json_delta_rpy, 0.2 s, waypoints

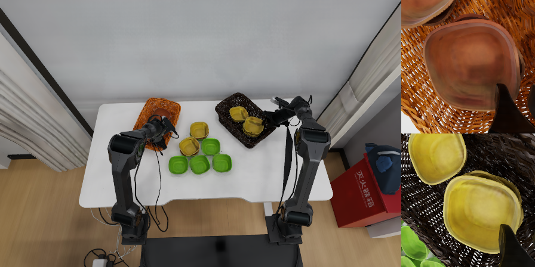R 465 -286 121, 16 41 -90, -17 -88 -44, 24. L 393 260 82, 24 20 -95, -72 -63 -31, 24. Camera -188 31 1152, 50 1 -87, 0 -100 -1

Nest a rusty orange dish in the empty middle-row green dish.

{"right": {"position": {"x": 0.0, "y": -0.1, "z": 0.1}}, "left": {"position": {"x": 7.0, "y": -2.4, "z": -4.7}, "rotation": {"roll": -1.0, "pitch": -0.6, "yaw": 1.5}, "grip": 0.26}}
